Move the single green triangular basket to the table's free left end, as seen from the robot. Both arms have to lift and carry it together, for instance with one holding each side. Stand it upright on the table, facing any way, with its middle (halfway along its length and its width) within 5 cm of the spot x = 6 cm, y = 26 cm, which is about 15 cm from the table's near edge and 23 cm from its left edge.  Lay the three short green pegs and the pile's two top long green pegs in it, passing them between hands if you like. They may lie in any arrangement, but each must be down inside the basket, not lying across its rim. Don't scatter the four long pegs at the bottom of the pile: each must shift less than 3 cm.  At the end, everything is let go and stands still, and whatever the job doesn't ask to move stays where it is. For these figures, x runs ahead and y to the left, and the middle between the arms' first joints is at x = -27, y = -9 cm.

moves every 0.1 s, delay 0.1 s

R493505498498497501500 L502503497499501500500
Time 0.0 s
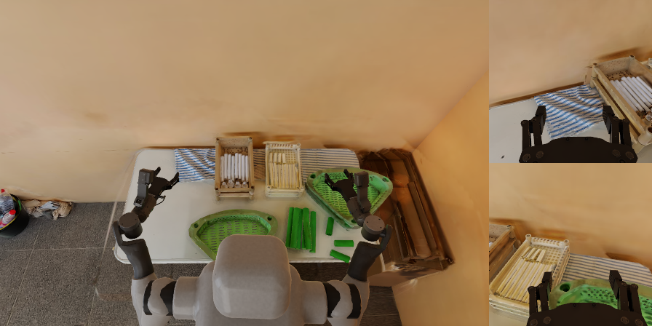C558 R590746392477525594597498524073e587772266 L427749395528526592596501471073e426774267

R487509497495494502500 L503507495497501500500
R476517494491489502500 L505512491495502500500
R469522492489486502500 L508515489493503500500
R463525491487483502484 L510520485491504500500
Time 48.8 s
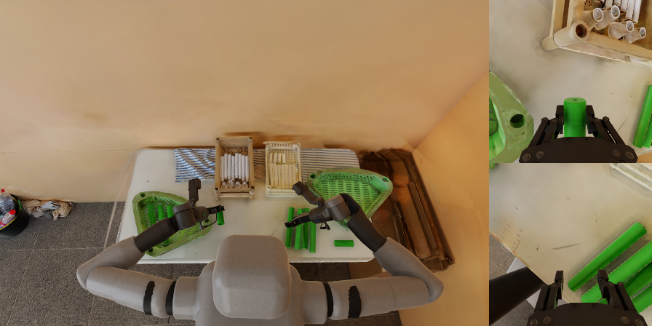C558 R550783353455588514574527562044e631722283 L475788368536584542588455514027e386736294

R563515479510475487500e510449466 L458506491498499509490
R565515477510475487500e506448464 L458507491498499509490e488477481
R562515477510477488500e501450465 L459508490498499508490e489476481
R553513482510481491500 L459509490498499508490
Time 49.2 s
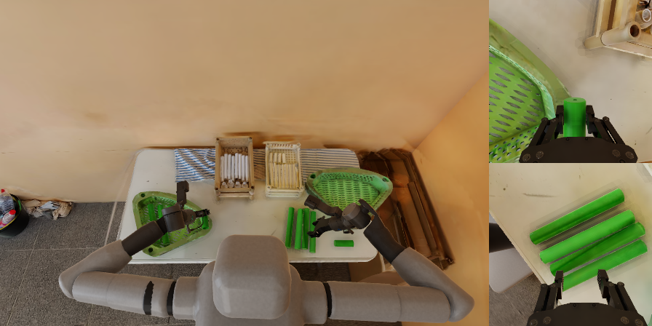C558 R573788347465592516552505585044e634704271 L458791365525588540593466516027e380726287

R548513483510482492500 L458509490498499509490
R550514484511483493500 L459508491499499509490
R550514484512484494500 L462508492499499508490
R549514484513484495500 L465508491498499507490
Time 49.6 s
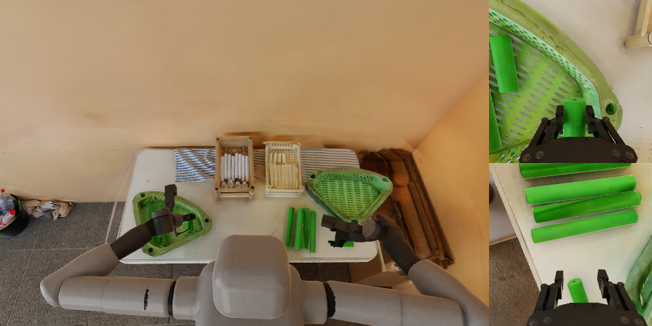C558 R593793341470592524525483595044e631688262 L443794361515591538596477517027e377714282

R545514485512486497500 L471508492498499506490
R541513486510487498500 L475507494498499505490
R530510489507491498500 L482505496499499503490
R521507492505495499500 L486504497
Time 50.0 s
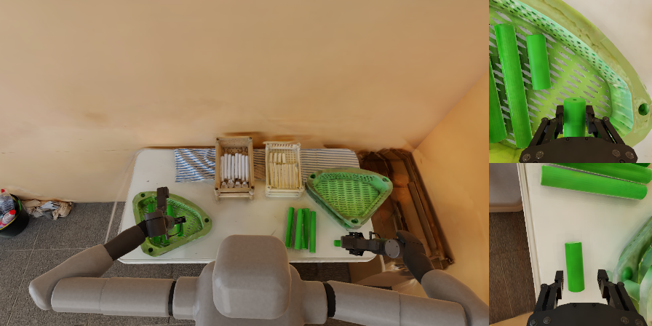C558 R610797336468588534504466594044e629681259 L433796359508593537597484518027e376706279

R509503496503497500500 L492503498
R505502498 L495502499
L497501500
L497501500
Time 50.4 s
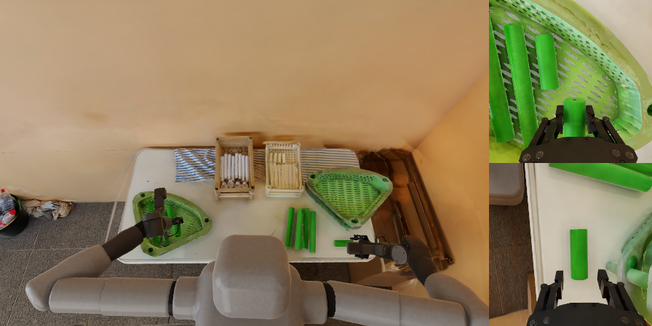C558 R613799335467587536500462593044e629681259 L431797359508593537597485519027e376704279

L497501500
L497501500
L497501499
hold
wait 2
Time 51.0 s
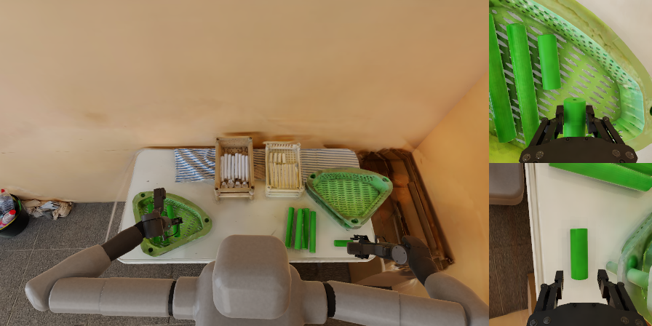C558 R613799335467587536500462593044e629681260 L430797358507593537597485519027e377705279

hold
R500507503 L498507499499498505490
R500514505 L496514498497496510490
R500519508 L502522498497497508490
R501522509 L502527500499497506490
R501518507 L502525498499498503490
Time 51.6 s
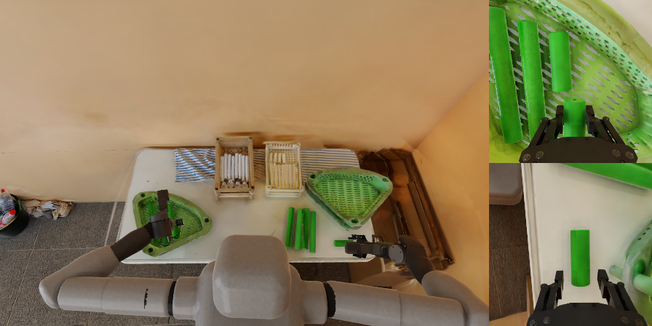C558 R613805337466587535500462593044e631686262 L427803358493594535597498524027e377716281

R501512505 L503518497
R501506503500501499464 L501508499499500500514
R501502501500501499464 L501503499499500500511
R500500500500501500477 L501501501500500499508
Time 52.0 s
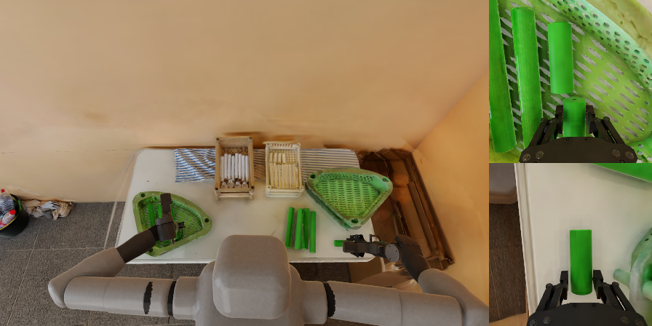C558 R613809339467587536500462593030e632690264 L428809357491594533597500525033e379722282

R500499500500500500481
R500499500500500500481
R500500500500500500481
R498489497 L500494501
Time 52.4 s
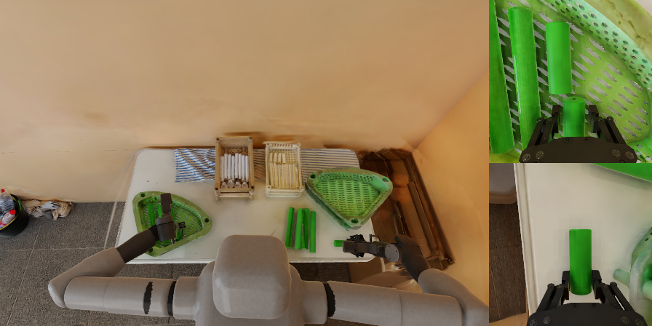C558 R613809339467587536500462593028e632688263 L428809357492594533597499524037e378721282

R496478495499500500490 L500489501500500499500
R485463497494501500490 L502479505502500497500
R474452500491502500490 L504473506502500496500
R461460508488508501490 L509466508503501495500
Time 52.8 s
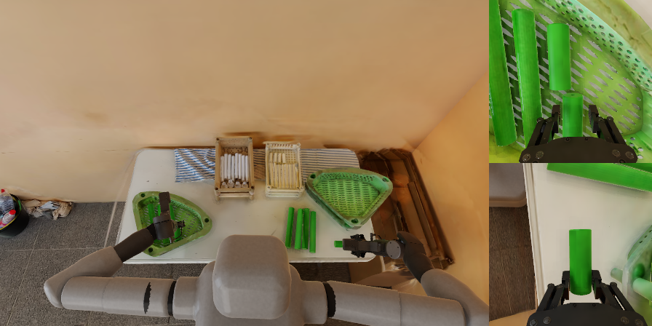C558 R608796336468590528503471596028e631685261 L429803357496594533597496525037e378717282

R453475513485515501490 L514462509503501494500
R446485515486516503490 L523464510504502493511
R448488515487516504490 L530468512504502492511
R450491515487517506490 L538476511503502492507
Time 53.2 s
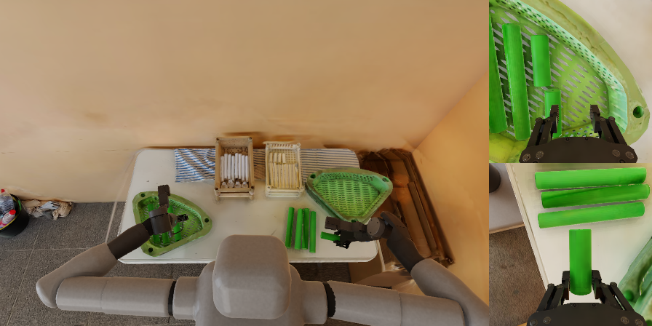C558 R590790341471595514528494596028e632692265 L437790360506593536596485524046e377715282

R449491516487518506490 L543482512504502492500
R448492516488518507490 L548487511504503490500
R446492516490519508490 L547489510503503490500
R446494516491520508490 L546491510503503491500
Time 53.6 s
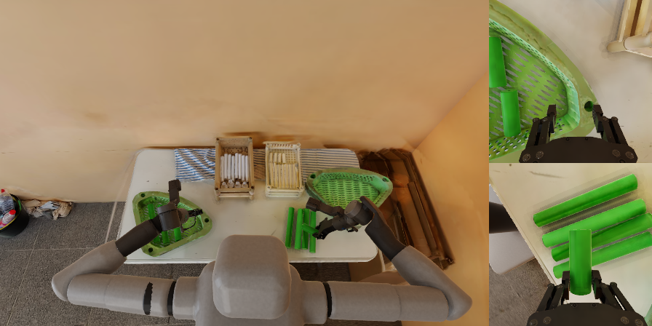C558 R572788345466594506550513585028e634709275 L452785364516591539594474520047e380725287

R445494515491520509490 L546492511503502490500
R445495514491520509490 L546493510502502490500
R443496514490522508490e489510537 L545494510502502490500
R434497514490525509490e485518538 L546494510503502489500
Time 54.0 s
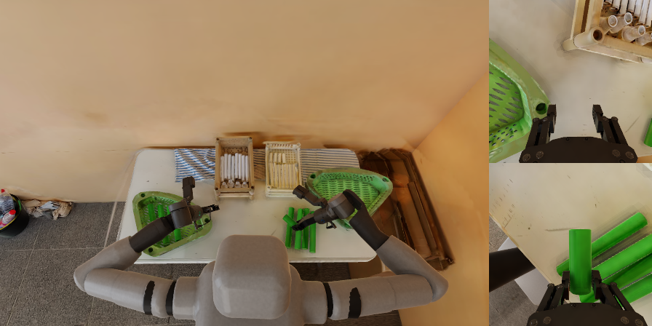C558 R550786352455589507569530566028e630722288 L473782368531586541590460516047e388739295

R426497514489528511490e482522539 L546495510503502489500
R421498513488530512490e478525539 L543496509502503490500
R422499511488530512490e474530538 L541495509501503490500e517514516
R430500507491525510490e472532531 L533496508501502492500e514510513
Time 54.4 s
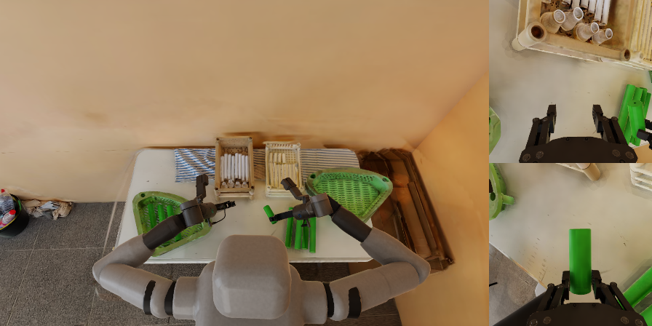C558 R527785359446583515580545539028e625728298 L488781371543580543584448513047e394746299

R442499504496518509490 L527497507502501494500
R460498504498512507490 L520498505501501495500
R472499501499507505490 L515498502500501496500
R487499501500504502490 L507498502
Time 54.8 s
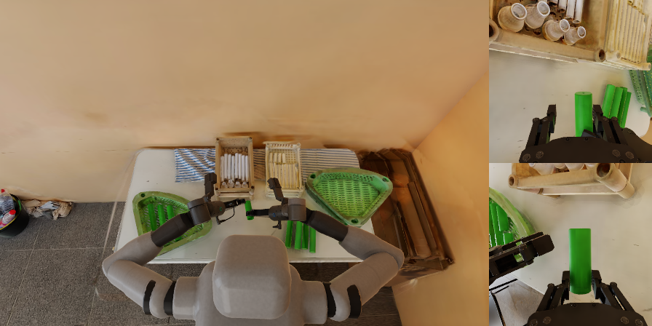C558 R506785362442577525581556515028e616739307 L498780373550575543580441511047e399750303

R496500498e496507499 L504498501
Re498505498 L502498501
R499499499 L502499500
R499498500
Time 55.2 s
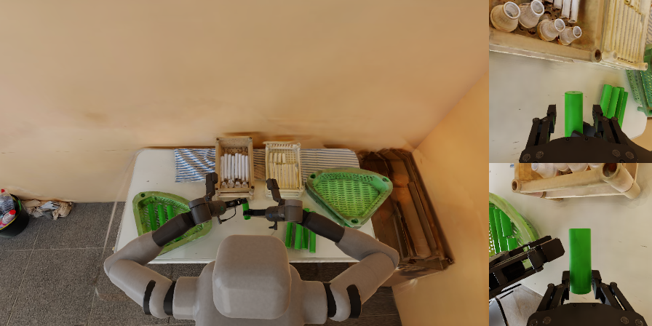C558 R504785362442577526581557512028e614741307 L499780373551575543579440511047e400751303

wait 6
L506508502
L513516503
L514518501
L512517499
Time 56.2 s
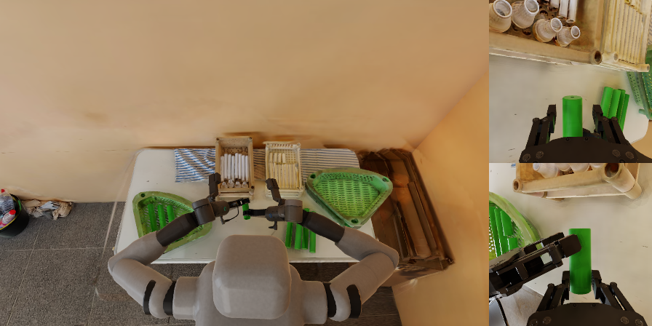C558 R504785362442577526581557513028e614741307 L502783375551574544579440510047e402752304

L506510499499501500461
L502504498499501500461
L500501500500500500473
L500500500500500500482
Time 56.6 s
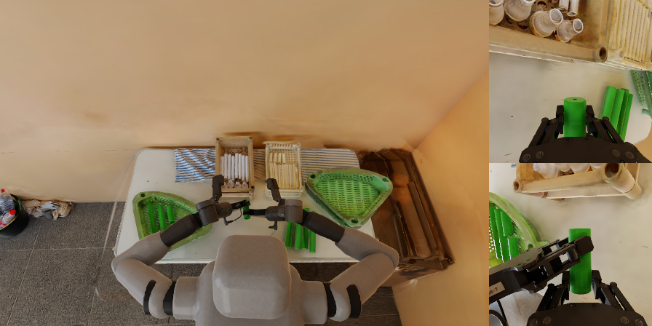C558 R504785363442577526581557513028e614741307 L504787375551575543579440510027e404754305

L500500500500500500483
L500500500500500500483
R500501500500500500517
R500501500500500500517
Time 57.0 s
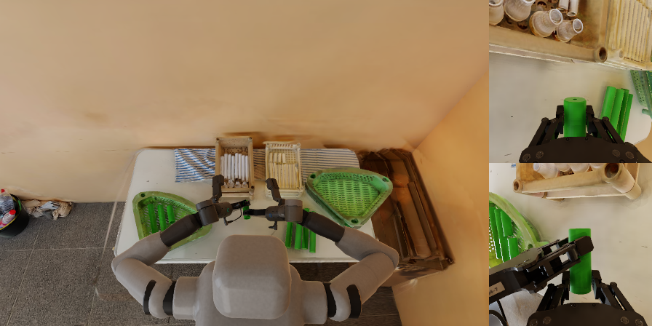C558 R504785363442577526581557513030e614741307 L504787375551575543579440510027e404754305

R500501500500500500514
hold
hold
hold
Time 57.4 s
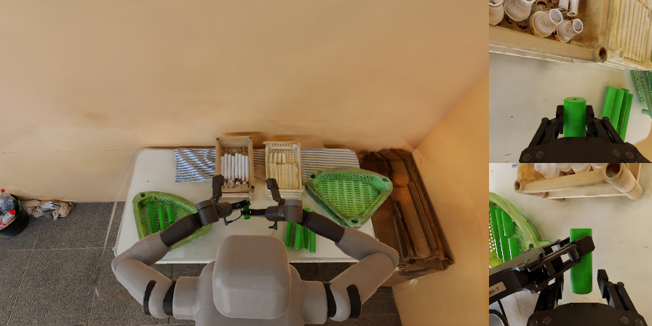C558 R504784363441577526581557513044e614741307 L504787375551575543579440510026e403754304

hold
R506496501 L489501499
R510491501 L478503499
R521484506501501498500e509495492 L456505498499500506490
R529481508502501496500e511492490 L442506495498501511490
R539483512503502494500 L432505494498502516490
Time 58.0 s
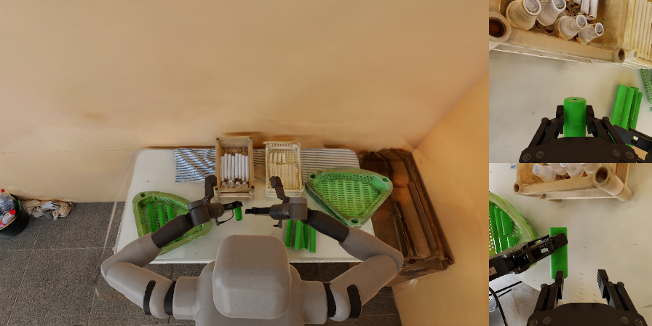C558 R510781363443578526582555513044e617739305 L493788373548577541582444510026e396748300

R546485515504502492500 L429507491498503520490
R549487517506502491500 L428508492499502519490
R548490517506502490500 L429510492498502518490
R542493515505502491500 L434513491498502516490
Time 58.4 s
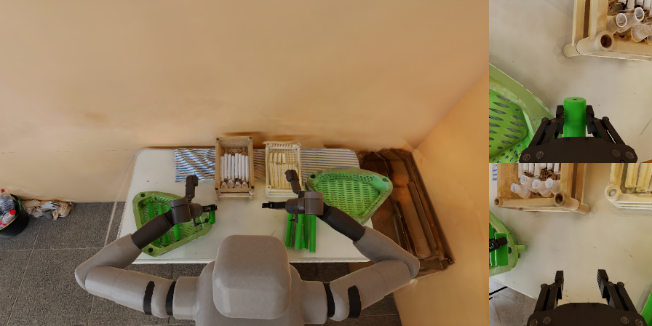C558 R528776368453582532588545514044e623732300 L465792370528588537594467507026e385735294

R536495514504502492500 L439513493499501514490
R526497510503501495500 L454511494498501510490
R518497507502501496500 L469508496498500507490
R509498504 L485503498500500504490
